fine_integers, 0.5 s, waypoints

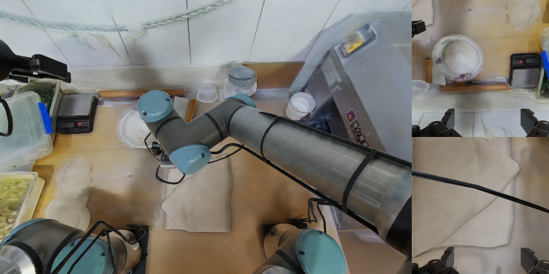R 301 75 112, -3 -7 -100, 5 100 -7, 88. L 380 333 431, 47 -1 -88, 2 100 -1, 88. Camera 66 1 766, 43 -3 -90, -3 -100 1
30148,7539,11207,-743,-31131,1072,8760,38013,33294,43069,190,26474,-148,8760

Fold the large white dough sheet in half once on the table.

21587,12516,4959,-592,-31267,2789,8760,38014,33294,43071,190,26473,-148,8760
